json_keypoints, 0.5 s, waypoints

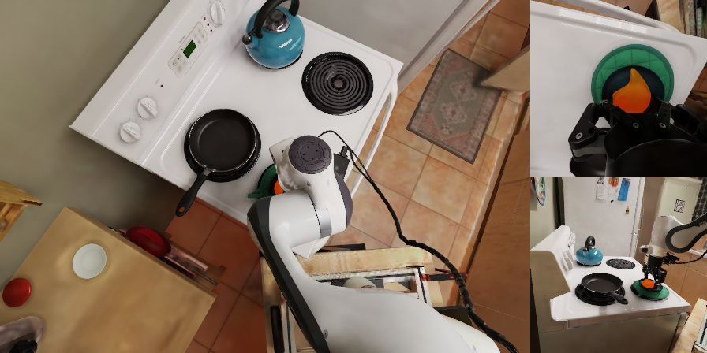R 347 213 36, 1 -1 -100, -91 40 -1, 81. Camera 225 300 749, 22 -2 -97, -6 -100 1
{"arm": {"points": [346.0, 214.1, 156.3, 393.1, 192.1, 36.9, 300.4, 233.1, 35.8]}}

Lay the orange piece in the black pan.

{"arm": {"points": [345.1, 215.9, 170.5, 386.4, 198.5, 51.5, 309.1, 231.7, 49.6]}}
